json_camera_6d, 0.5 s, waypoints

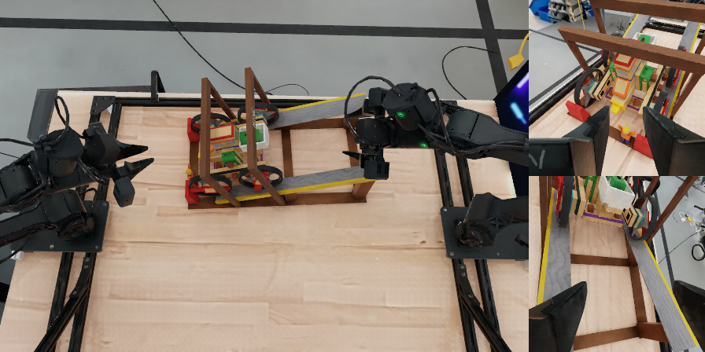R 182 -87 923, -66 -6 75, 6 -100 -2, 70. L -252 -43 915, 78 -25 57, 51 79 -34, 27. Camera 1029, 1 -40 -92
{"right": {"position": [0.182, -0.087, 0.923], "rotation": [-0.752, -0.030, -0.658, 0.059, -0.998, -0.022], "gripper": 0.070}, "left": {"position": [-0.252, -0.043, 0.915], "rotation": [0.366, -0.554, -0.747, 0.505, 0.793, -0.341], "gripper": 0.027}}

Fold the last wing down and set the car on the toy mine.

{"done": true}
